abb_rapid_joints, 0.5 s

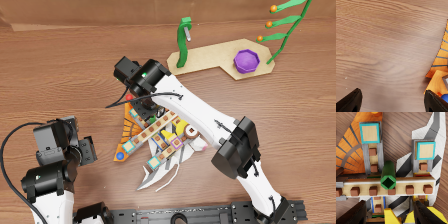R joints 48 133 131 -85 1 12, 327 85 147, 9 4 -99, 57 -82 2, 47. L joints 13 50 45 -57 0 1, 212 297 173, 44 11 -89, 20 -98 -2, 61. Camera 44 46 888, 34 -2 -94, -6 -100 0
T_ROB_R: MoveAbsJ [48.0,133.1,130.8,-85.1,1.3,12.2], vmax, fine, tool0;
T_ROB_R: g_MoveTo 46.5;
T_ROB_L: MoveAbsJ [12.8,49.9,45.0,-57.2,-0.4,0.6], vmax, fine, tool0;
T_ROB_L: g_MoveTo 61.3;

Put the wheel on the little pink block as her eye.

T_ROB_R: MoveAbsJ [47.9,141.5,139.8,-91.0,-0.1,9.9], vmax, fine, tool0;
T_ROB_R: g_MoveTo 45.5;
T_ROB_L: MoveAbsJ [13.6,48.1,44.2,-55.7,1.6,2.3], vmax, fine, tool0;
T_ROB_L: g_MoveTo 60.1;
